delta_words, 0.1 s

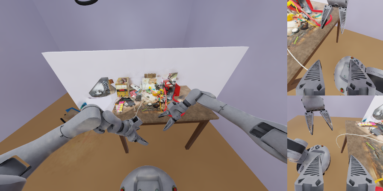R 139 574 413, -64 76 -9, -14 0 99, 119. L -18 578 308, 47 85 25, 48 0 -88, 119. Base. Camera 663, -1 58 82, 100 2 0

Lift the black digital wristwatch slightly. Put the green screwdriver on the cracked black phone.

R right 0 open 1 L right 0 tipaway 0 B510500501
